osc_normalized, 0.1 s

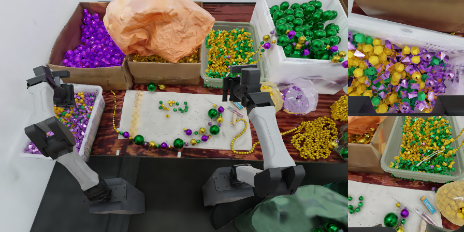R 331 -310 233, 75 -2 -66, -3 -100 1, 73. L 410 454 134, 36 -1 -93, 0 -100 1, 30. Camera -124 -19 958, 46 -3 -89, -10 -100 -2

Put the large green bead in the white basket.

[0.000, 0.000, 0.000, 0.000, 0.000, 0.000, -0.97, 0.033, -0.110, 0.094, -0.012, -0.069, -0.035, -0.02]
